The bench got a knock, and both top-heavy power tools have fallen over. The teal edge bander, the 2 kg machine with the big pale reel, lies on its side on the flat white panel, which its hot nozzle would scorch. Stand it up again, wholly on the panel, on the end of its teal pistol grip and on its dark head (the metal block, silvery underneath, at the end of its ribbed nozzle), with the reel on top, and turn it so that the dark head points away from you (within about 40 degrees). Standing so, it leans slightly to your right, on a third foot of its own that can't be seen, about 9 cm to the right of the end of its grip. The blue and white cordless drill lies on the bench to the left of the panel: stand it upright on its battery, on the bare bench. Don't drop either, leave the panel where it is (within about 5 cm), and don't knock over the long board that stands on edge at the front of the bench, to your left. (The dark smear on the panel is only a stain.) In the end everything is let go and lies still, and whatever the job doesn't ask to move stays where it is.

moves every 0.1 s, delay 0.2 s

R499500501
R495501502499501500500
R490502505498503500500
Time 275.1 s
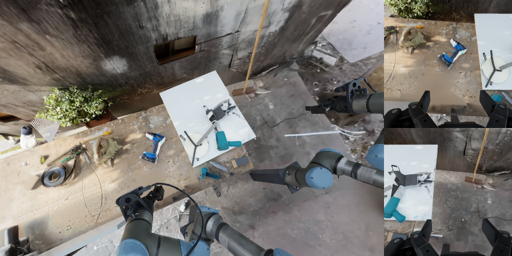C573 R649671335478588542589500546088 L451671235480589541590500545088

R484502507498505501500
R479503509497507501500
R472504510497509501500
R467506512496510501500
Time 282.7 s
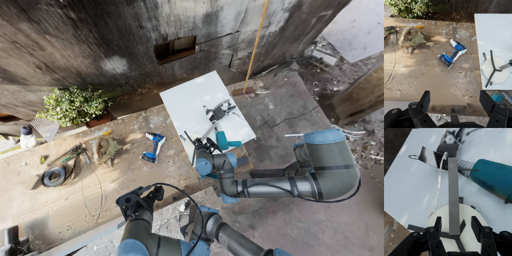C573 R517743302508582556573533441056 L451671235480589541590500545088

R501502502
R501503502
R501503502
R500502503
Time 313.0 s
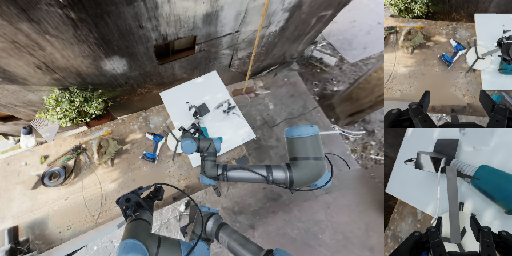C573 R492741316500588547569534436053 L451670235480589541590500545088

R499503500501500497500
R499503500501500497500
R499503500501500497500
R499502500501500497500
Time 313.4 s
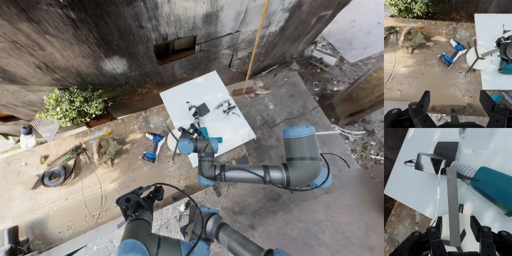C573 R491742317503588548570532436053 L451670235480589541590500545088

R499502500501500497500
R499503500501500497500
R499503500501500497500
R499502499501500497500
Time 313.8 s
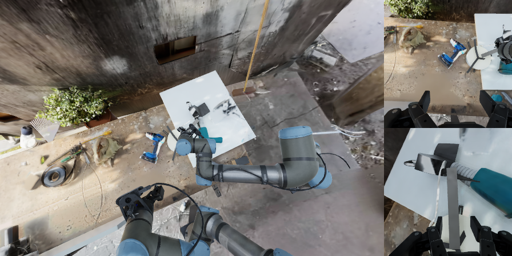C573 R491743317507587549571530437053 L451670235480589541590500545088

hold
hold
hold
hold
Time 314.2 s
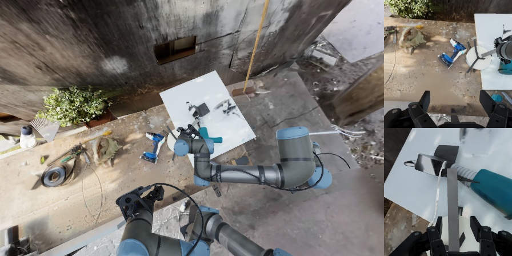C573 R491743317508586550572529437053 L451670235480589541590500545088

R500504501
R500507504
R500511507
R501512510
R501514510
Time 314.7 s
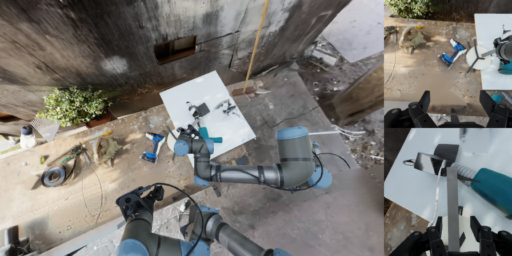C573 R491746319508586550572529437053 L451670235480589541590500545088

R502513509
R501511507501500500500
R502509506
R501509506
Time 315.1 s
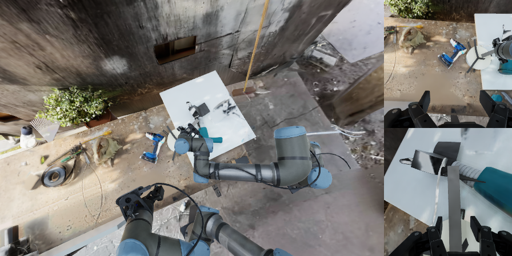C573 R491749321508586550572530437053 L451670235480589541590500545088

R502509506
R501507505
R502506504
R501506504
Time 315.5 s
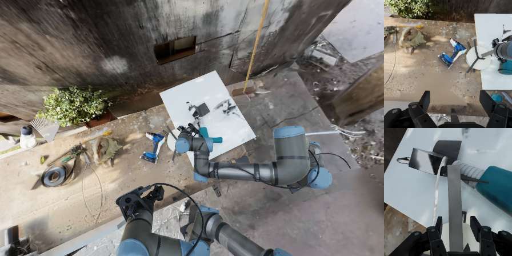C573 R491752323508586550572530437053 L451670235480589541590500545088

R501507505
R501507505
R501504503
R501504503
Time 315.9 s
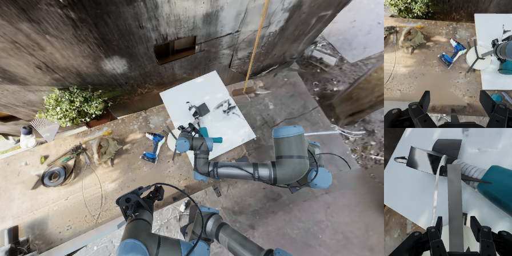C573 R492754324508586550572530437053 L451670235480589541590500545088

R501504503
R501505504
R502504503
R501504503
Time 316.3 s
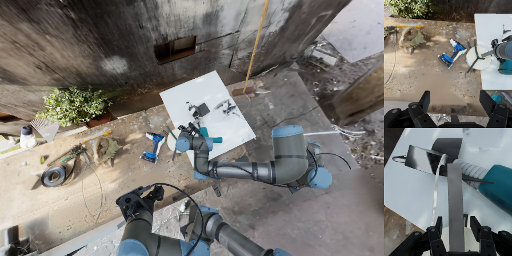C573 R492756325508586550572530437053 L451670235480589541590500545088

R501503502
R501503503
R501502503
R501503503
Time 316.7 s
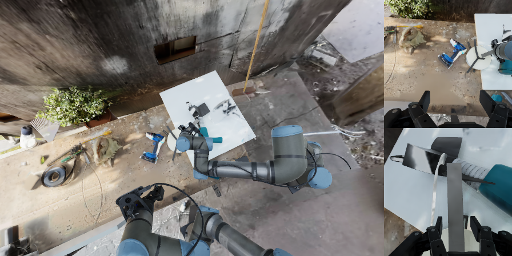C573 R492757325508586550572530437053 L451670235480589541590500545088

R501503502
R501503502
R501503502
R501503503
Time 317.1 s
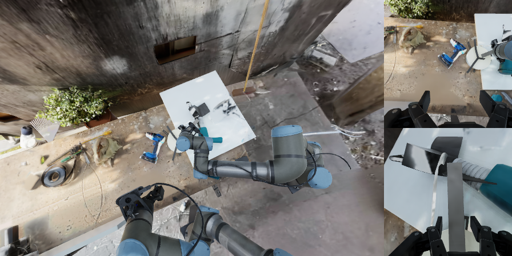C573 R492758326508586550572530437053 L451670235480589541590500545088

R501503503
R501503503
R501503502
R501503502
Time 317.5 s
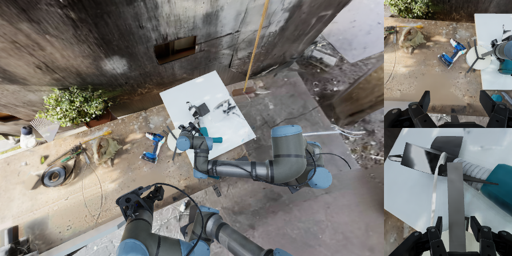C573 R492758326508586550572530437053 L451670235480589541590500545088

R501503502
R501502502500500500491
R501501501500500500491
R501500501500500500491
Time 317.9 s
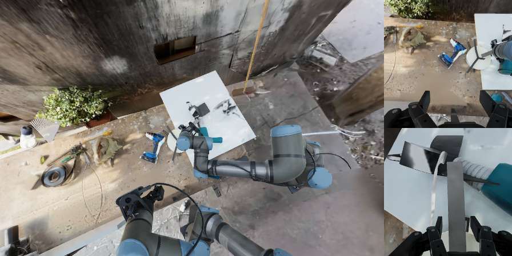C573 R492759327508586550572530437048 L451670235480589541590500545088

hold
hold
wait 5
R500500500500500500460
R500500500500500500460
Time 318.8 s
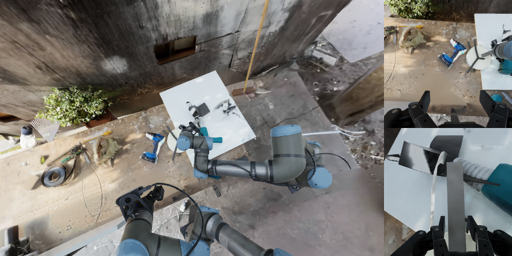C573 R492759327508586550572530437044 L451670235480589541590500545088

R500500500500500500460
R500500500500500500473
R500500500500500500473
R500500500500500500473
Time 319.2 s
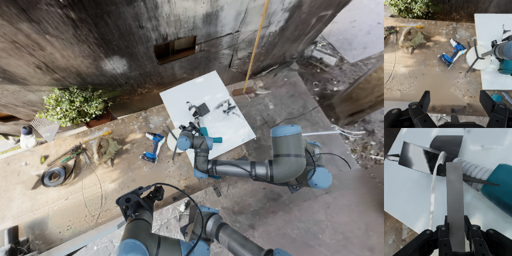C573 R492759327508586550572530437028 L451670235480589541590500545088

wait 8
R501496500501500503490
R502492500502500507490
R505485499503500512490
R507481498504500516490
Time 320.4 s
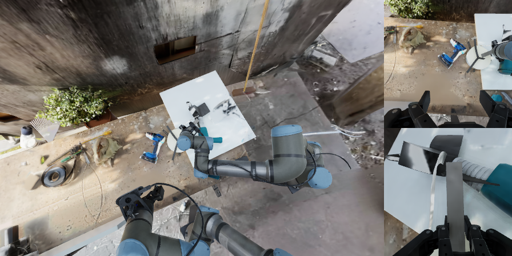C573 R493758327505586551571533438028 L451670235480589541590500545088

R509478497504500518490
R508477497504500519490
R509473499500500518490
R510469501497500518490
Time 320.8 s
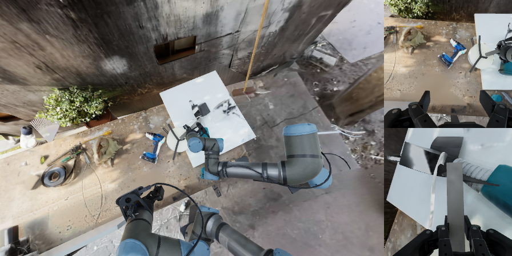C573 R497751326485582555561551439028 L451670235480589541590500545088

R511466504495500518490
R513466506495500519490
R515467506495500519490
R517468506494500519490
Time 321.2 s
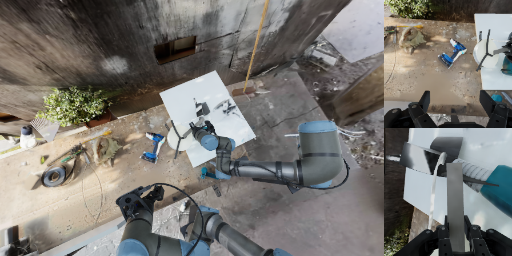C573 R501742327469581550550559437028 L451670235480589541590500545088

R518470506495500519490
R519470507495500519490
R520473508495501519490
R521474508494501518490
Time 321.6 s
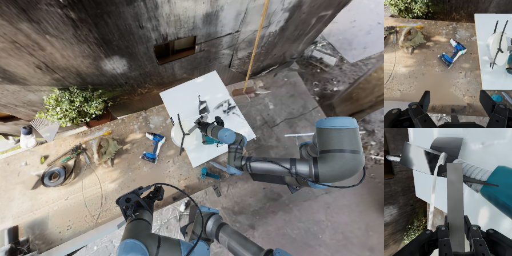C573 R509731330449574544534564432028 L451670235480589541590500545088

R518480507495501515490
R515484505497500512490
R511487505498500511490
R512487505498500510490
